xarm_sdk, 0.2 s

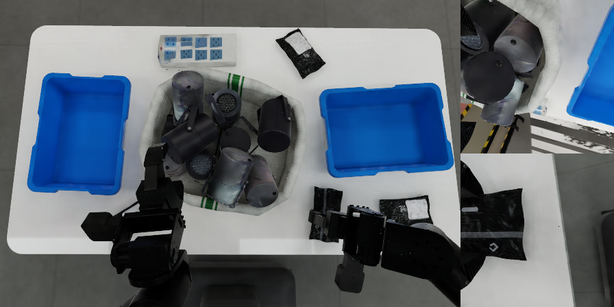R 285 -251 20, 16 5 -99, 12 99 6, 60. L 403 127 194, 74 -4 -67, 67 20 72, 94. Camera 300 8 874, 17 -1 -99, 1 -100 1
right.set_servo_cartesian([284.6, -250.5, 19.8, 176.2, 8.6, 172.4])
right.set_gripper_position(538)
left.set_servo_cartesian([403.3, 127.0, 193.9, 133.3, 10.2, 96.1])
left.set_gripper_position(850)

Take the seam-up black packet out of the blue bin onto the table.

right.set_servo_cartesian([284.6, -250.8, 11.3, 176.3, 8.6, 172.3])
right.set_gripper_position(174)
left.set_gripper_position(847)
